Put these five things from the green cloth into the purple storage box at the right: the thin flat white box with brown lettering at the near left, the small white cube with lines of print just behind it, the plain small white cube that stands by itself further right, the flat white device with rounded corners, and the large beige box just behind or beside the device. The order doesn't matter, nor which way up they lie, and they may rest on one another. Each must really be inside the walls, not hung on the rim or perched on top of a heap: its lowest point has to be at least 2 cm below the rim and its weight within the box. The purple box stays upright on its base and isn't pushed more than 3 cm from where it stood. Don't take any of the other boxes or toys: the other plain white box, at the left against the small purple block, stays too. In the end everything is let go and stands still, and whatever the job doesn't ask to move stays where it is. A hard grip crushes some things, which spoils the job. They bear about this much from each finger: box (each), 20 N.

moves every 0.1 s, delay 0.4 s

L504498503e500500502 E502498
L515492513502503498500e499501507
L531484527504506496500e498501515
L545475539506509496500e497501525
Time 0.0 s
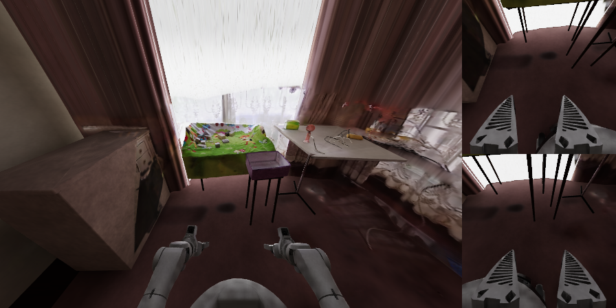C530 R564717349499586550600501501119e555610232 L449713351498586552600503499119e440610231 E500530

L559465548507512495500e496500533
L569457552508515494500e495498541
L578449552508518494500e494496547
L584444547508520495500e494492552
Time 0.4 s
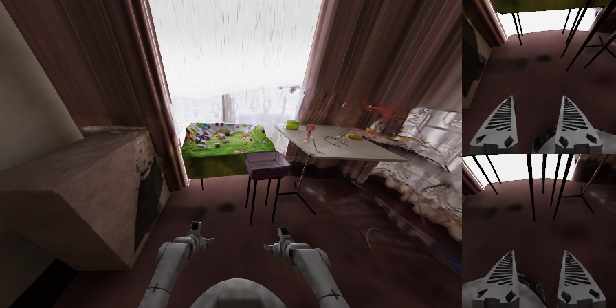C530 R564717349499586550600501501119e555610232 L455711355502584553600500495119e440610234 E500530

L585440540509522496500e494487556
L584441530508524498500e493482558
L578445520507525500500e493476561
L568451510507526503500e492470561
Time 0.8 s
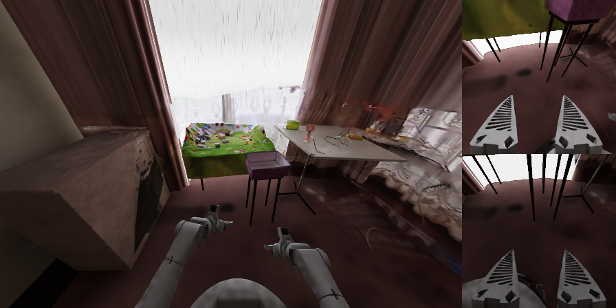C530 R564717349499586550600501501119e555610232 L490692376525577559595492470119e438609252 E500530

L553461501505525506500e492463560
L536472494503524510500e492457558
L515483493502523513500e491451555
L493493494501520515500e490446550
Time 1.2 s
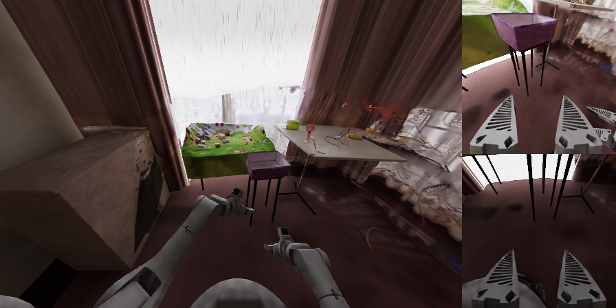C530 R564717349499586550600501501119e555610232 L527671384548570552577494437119e436601275 E500530

L469500498500516518500e488442544
L446504504498513520500e488439538
L425503511497509521500e487436532
L407499516496504522500e486435525
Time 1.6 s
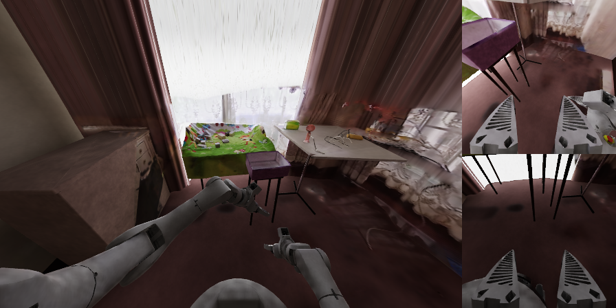C530 R564717349499586550600501501119e554610232 L543664377555575536553502415119e433588295 E500530

L394491521496499522500e485434519
L385483521496495521500e484434512
L380473521495491519500e483436505
L380463518495488517500e482439499
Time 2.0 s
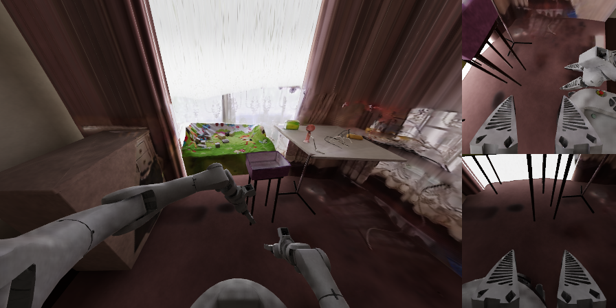C530 R564717349499586550600501501119e554610232 L521670371535592519530508405119e429562311 E500530

L384457511496485514500e482442494
L391452504496483512500e481445489
L400448499496481509500e482450486
L412449491497481506500e483455483
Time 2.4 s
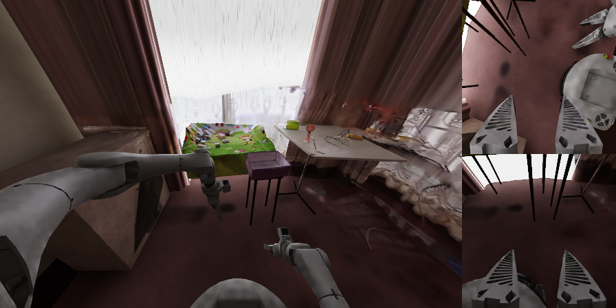C530 R564717349499586550600501501119e554610232 L474667373506599509534507406119e423538315 E500530

L423452487498481504500e483460481
L436454484498481503500e485465480
L448459482498482501500e486471480
L458465481499484499500e487475480
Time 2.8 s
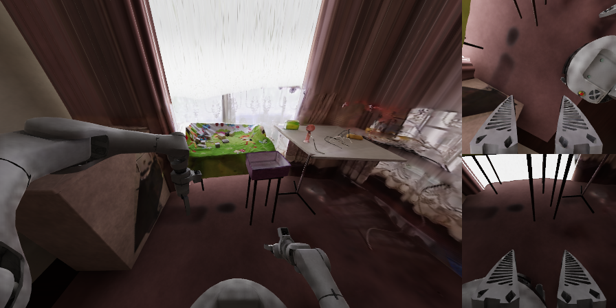C530 R564717349499586550600501501119e554610232 L431651369488599498554505416119e416518312 E500530

L467471482500486498500e488479481
L476475485500488498500e490483483
L483480488500490498500e492488487
L489486491500493498500e495492490
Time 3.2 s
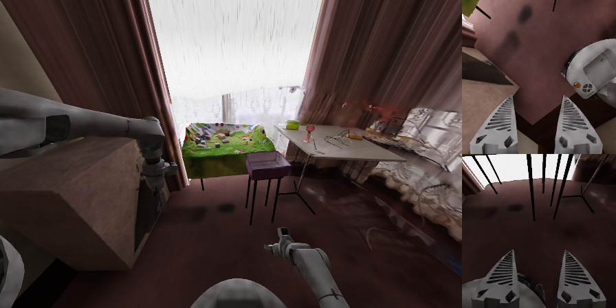C530 R564717349499586550600501501119e555610232 L405636359486598490574503432119e410505304 E500530

L494492495500496499500e497495494
L498496499e499498497
hold
hold
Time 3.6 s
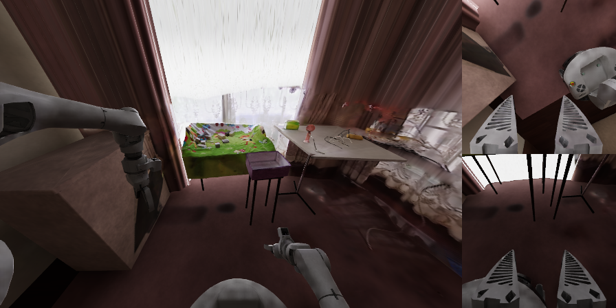C530 R564717349499586550600501501119e555610232 L396628352490599487583501445119e406499299 E500530

hold
hold
B504503497
B509505493
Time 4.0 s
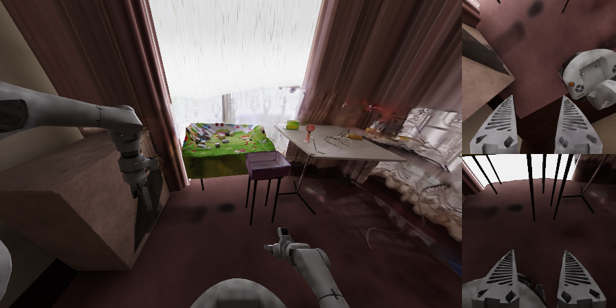C530 R564717349499586550600501501119e554610232 L395627352491599486585500447119e406498298 E500530

B513508491
B516510489
B518512489
B519513488
B519513488
B519513488
B519513488
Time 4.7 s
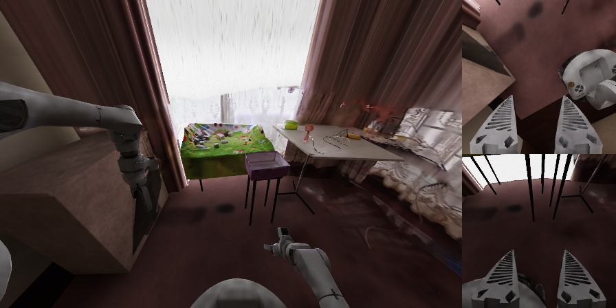C530 R567717351499586550600501499119e556610235 L398627356491599486584500446119e408498302 E500530

B519513489
B519513489
B519513488
B519513488
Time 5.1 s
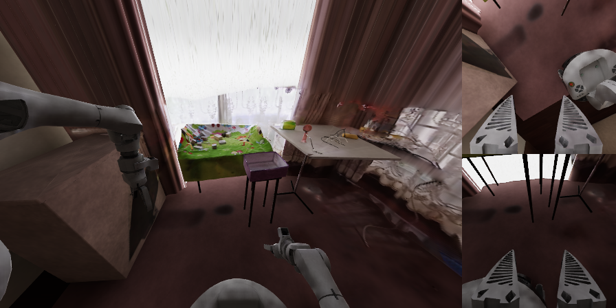C530 R568716349499586550600501500119e557609232 L399626353491599486584500446119e409497299 E500530

B519512488
B519512488
B519512488
B519513488
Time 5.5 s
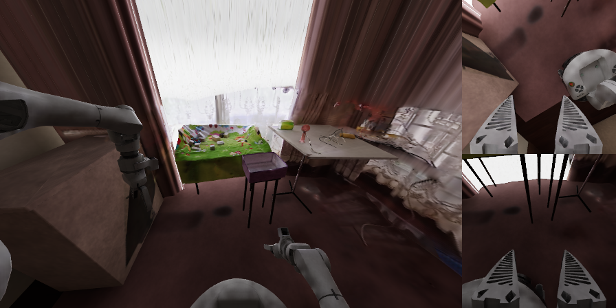C530 R563716347500586550600501499119e551609230 L394626354491599486584500445119e403498299 E500530

B519513489
B519513489
B519513489
B519513488
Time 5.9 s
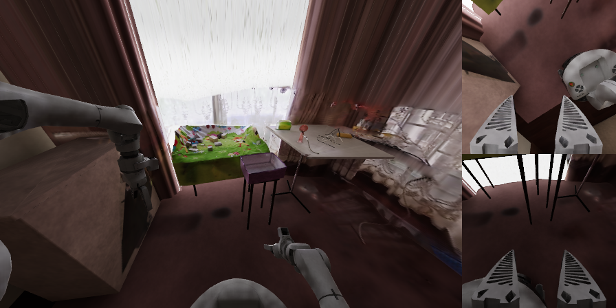C530 R563717344499586550600501499119e552610227 L394627349491599486584500446119e404498295 E500530

B519513488
B519513488
B519513488
B519513488
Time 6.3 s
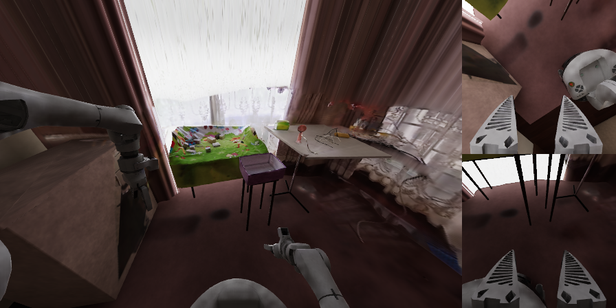C530 R562715349499586550600501499119e551609233 L393625354491599486584500446119e404497300 E500530

B519513489
B519513489
B519513489
B519513488
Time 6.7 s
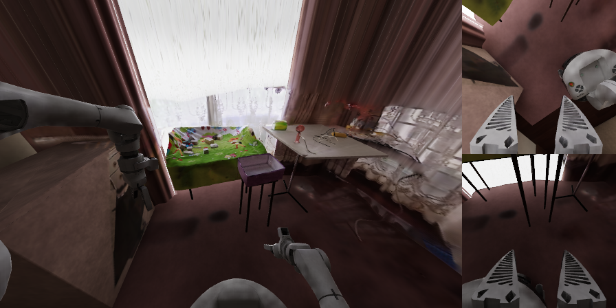C530 R562715346500586550600501499119e550608229 L393625352491599486584500445119e403496297 E500530

B519513488
B518513488
B518513488
B518513488
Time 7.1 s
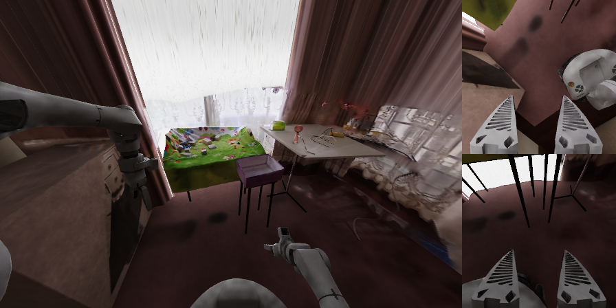C529 R560717354499586550600501500119e550610237 L391627357491599486584500446119e402498303 E500530

B519513488
B519513488
B519513489
B519513489
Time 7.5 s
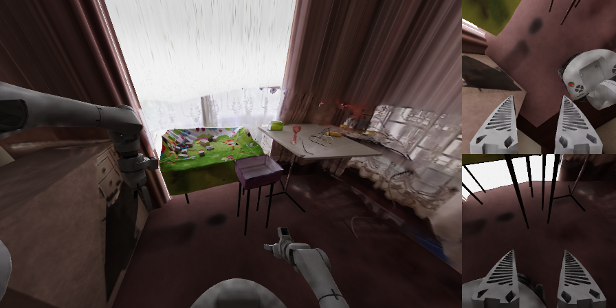C529 R562716349499586550600501499119e550609232 L393625355491599486584500445119e403497300 E500530

B519513489
B519513488
B519513488
B519513488
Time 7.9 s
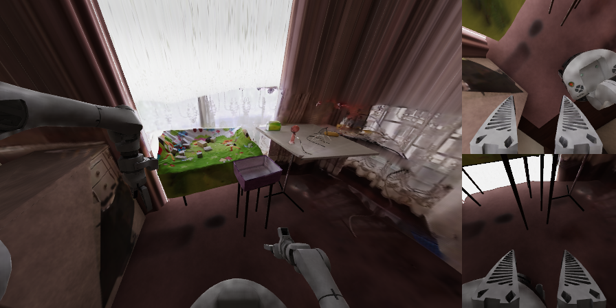C530 R565716348499586550600501500119e555609231 L396625353491599486584500446119e407497299 E500530

B518513488
B518513488
B518513488
B518513489
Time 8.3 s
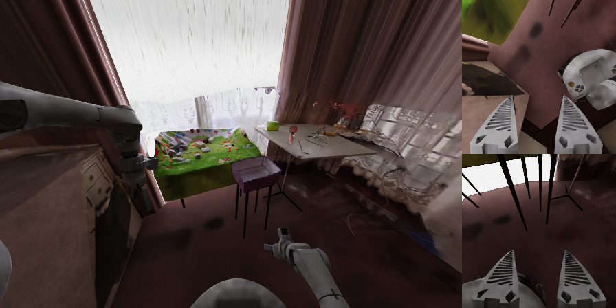C530 R561714347499586550600501500119e551608230 L392624351491599486584500446119e402496297 E500530

B519513489
B519513489
B519513488
B519514488
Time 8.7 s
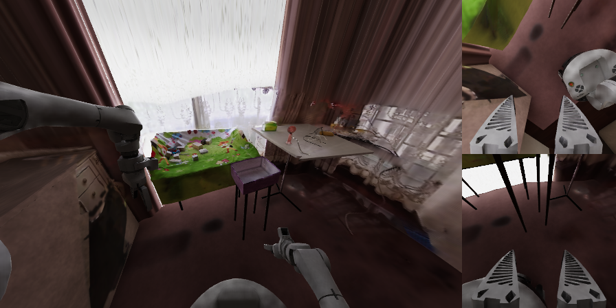C530 R564717350499586550600501499119e552611233 L395627355491599486584500445119e405499301 E500530

B519514488
B518514488
B518513488
B518513488
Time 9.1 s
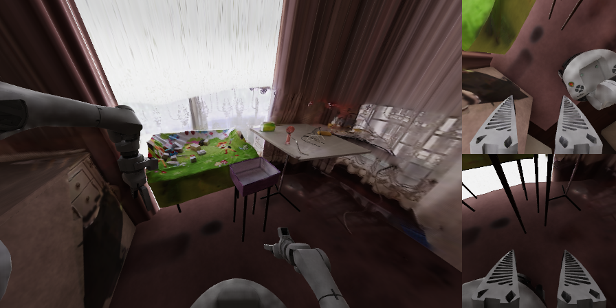C530 R559715352499586550600501499119e547608235 L390625357491599486584500445119e400496303 E500530

B518513488
B519513488
B519513489
B519513488
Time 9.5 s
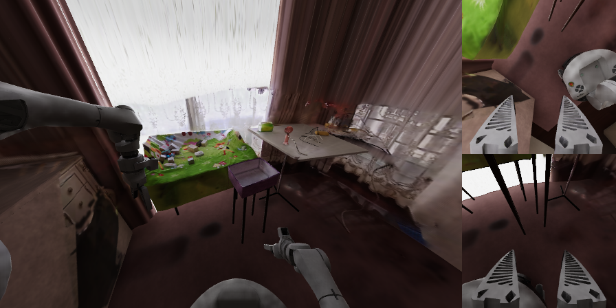C530 R567717347499586550600501499119e556610231 L398627352491599486584500446119e408498298 E500530

B519513489
B518513488
B518514488
B518514488
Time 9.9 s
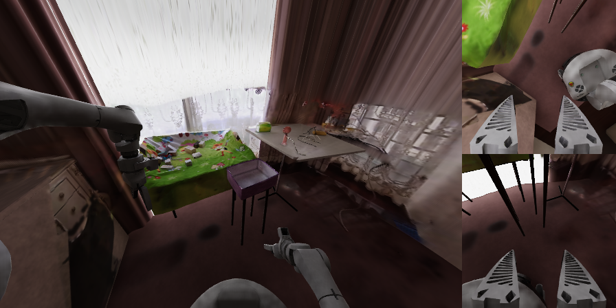C530 R562717348500586550600501498119e550610231 L393627355491599486583500445119e403498301 E500530

B518514488
B519513488
B519513489
B519513489
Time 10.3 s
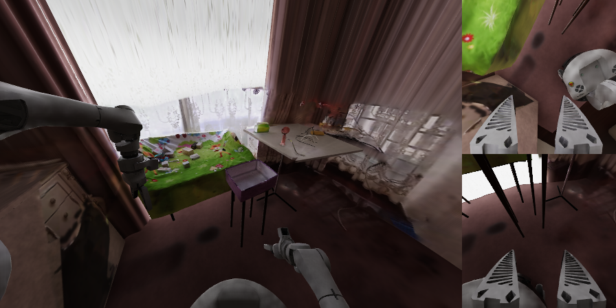C530 R563714344499586550600501499119e552607227 L394624349491599486584500446119e404495295 E500530

B518513489
B518514488
B518514488
B518514488
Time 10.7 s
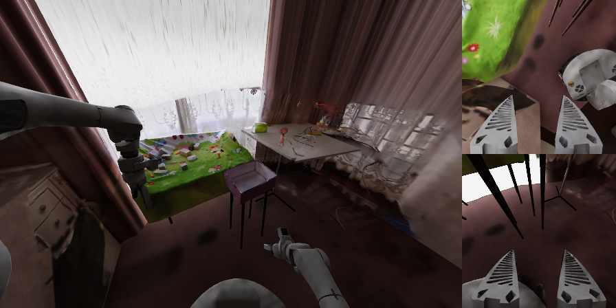C530 R563718346499586550600501500119e552611229 L393628350491599486584500446119e404499296 E500530

B518513488
B518513488
B518513488
B518513489
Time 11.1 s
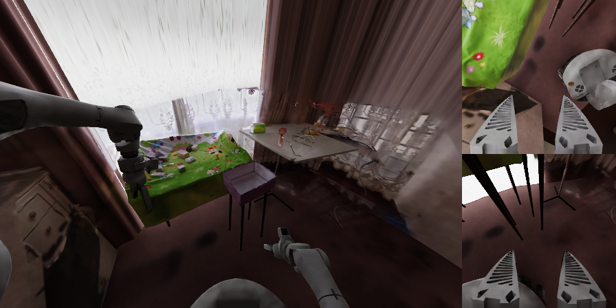C529 R560712348499586550600501499119e548605232 L390621354491599486584500445119e401493300 E500530

B519513489
B519514488
B519514488
B518514488
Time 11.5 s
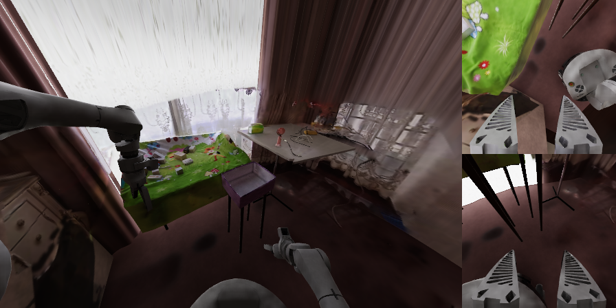C530 R559714350500586550600501499119e547607233 L389623356491599486584500445119e399495301 E500530

B518514489
B518513489
B518513488
B518513488
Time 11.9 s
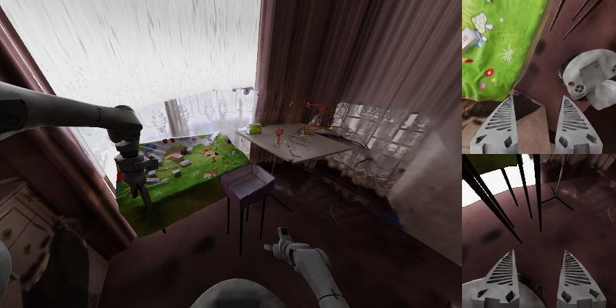C530 R562717348500586550600501498119e550610231 L393627355491599486583500445119e402499300 E500530

B518513488
B518514488
B518514488
B518514488
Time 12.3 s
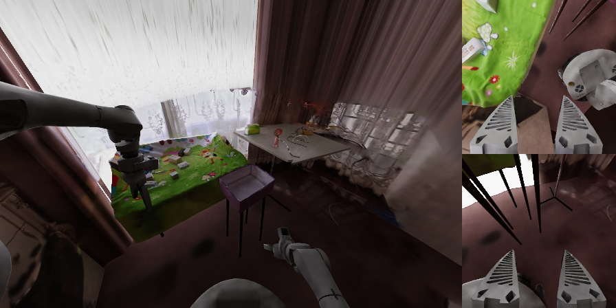C530 R565713346500586550600501498119e553607230 L396623353491599486583500445119e406495299 E500530

B518514489
B518513489
B518513489
B518513488
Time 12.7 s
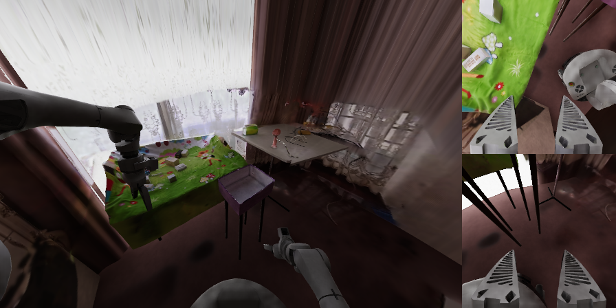C530 R564717347498586550600501501119e556610230 L395627349491599486585500447119e406498295 E500530

B518514488
B518514488
B518514488
B518514488
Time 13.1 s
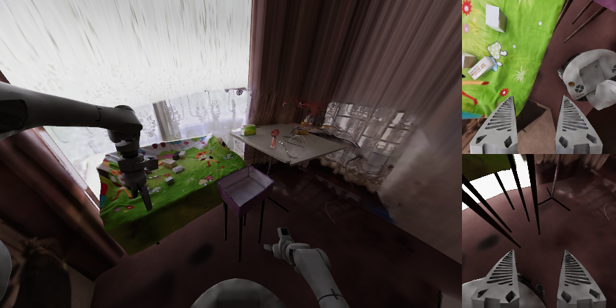C531 R562717348499586550600501499119e550611231 L393627354491599486584500445119e403499299 E500530

B518513489
B518513489
B518513489
B518513488
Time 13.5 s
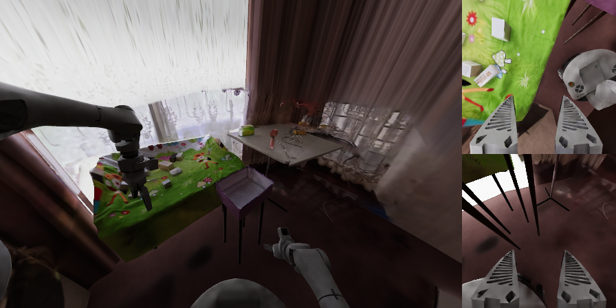C529 R562715348499586550600501499119e550608231 L392625354491599486584500445119e402496300 E500530

B518514488
B518514488
B518514488
B518514488
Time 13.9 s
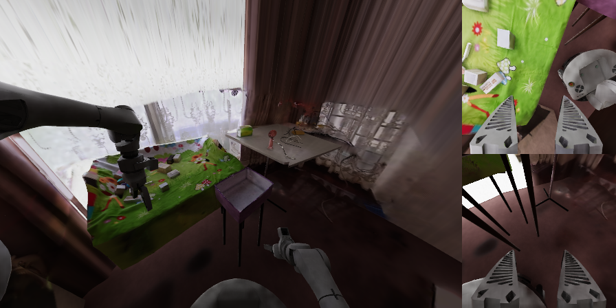C530 R563718348499586550600501501119e553611231 L394628351491599486585500447119e404499297 E500530

B518514488
B518513488
B518513489
B518513489
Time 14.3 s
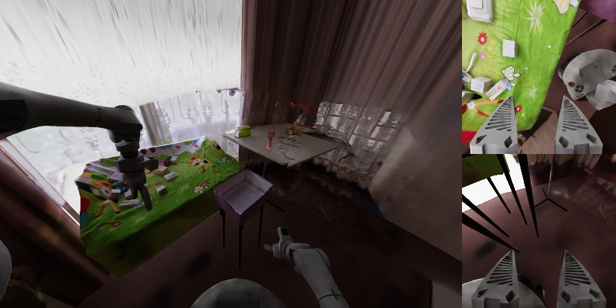C530 R562715347499586550600501499119e551608231 L393624353491599486584500446119e403496298 E500530

B518513489
B518513488
B518513488
B518513488
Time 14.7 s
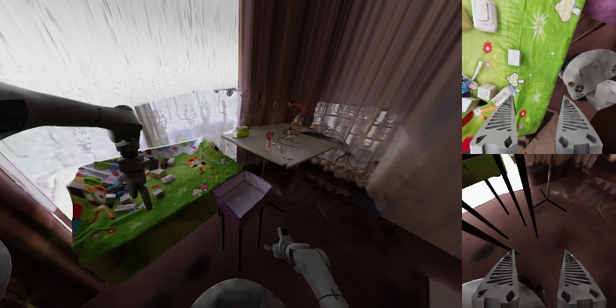C530 R563716349499586550600501499119e552610232 L394626354491599486584500446119e404498299 E500530

B518513488
B518512488
B519512488
B519512488
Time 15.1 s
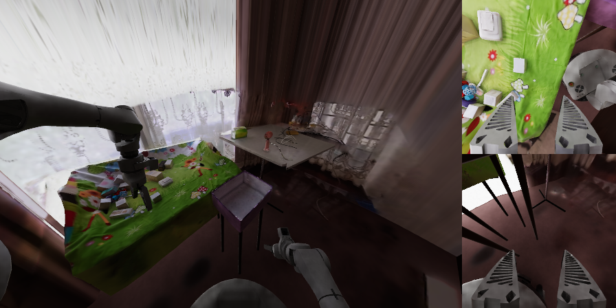C530 R561716349499586550600501499119e550610232 L392626354491599486584500446119e402498299 E500530

B519512488
B519512489
B520511489
B520511489
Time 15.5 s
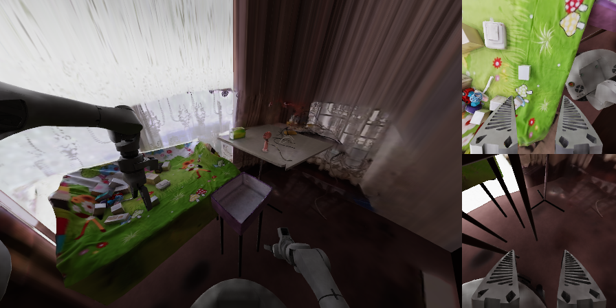C530 R563718350499586550600501499119e552611233 L394627355491599486584500446119e404499301 E500530

B520511488
B520511488
B520511488
B520511488
